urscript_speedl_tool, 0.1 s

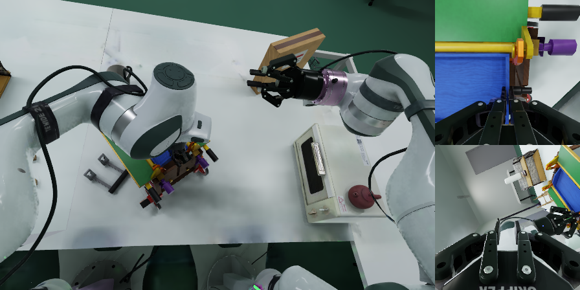R 167 397 385, -100 7 5, 5 92 -39, 26. L -15 635 263, 1 100 -1, 65 -1 -76, 5. Camera 868, 17 89 43, 98 -19 0

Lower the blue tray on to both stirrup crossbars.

speedl(in_tool([0.000, 0.000, 0.000, 0.00, 0.00, 0.00]), a=5) # right
rq_move(177) # right
speedl(in_tool([-0.001, 0.000, 0.025, 0.00, 0.00, 0.00]), a=5) # left
rq_move(255) # left
